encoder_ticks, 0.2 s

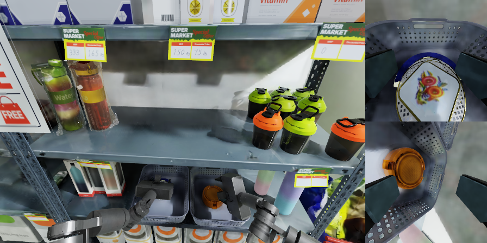R joints 126 -88 34 71 -1 -48 131, 580 -172 128, 73 29 -62, 58 21 79, 82. L joints -128 -114 166 1 67 26 -133, 671 111 71, 85 -10 -52, -12 -99 0, 81. Torso joints 149. Base. Camera 62 2 778, 87 0 -50, 0 -100 0
3485,1043,2439,2851,2041,1503,3542,82,590,754,3932,2056,2811,2348,530,81,149,0,0,2048

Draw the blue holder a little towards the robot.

3488,1044,2440,2860,2045,1493,3540,82,586,754,3918,2044,2812,2352,550,82,145,0,0,2048
